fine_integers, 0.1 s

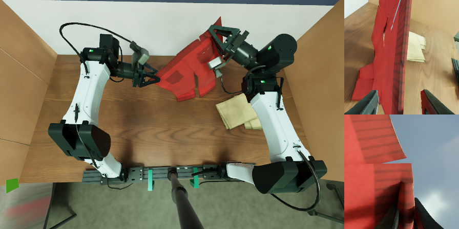R 436 -119 471, 64 76 13, -44 22 87, 12. L 388 70 313, 5 -93 -37, -95 -16 27, 40. Camera 65 30 785, 32 -4 -95, -3 -100 4
43642,-11942,47109,1630,16360,15468,1210,38774,6963,31312,16865,-11705,8605,3979

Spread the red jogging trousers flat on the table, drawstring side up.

43628,-11932,47108,1628,16359,15469,0,38876,6960,31014,16888,-11650,8526,0
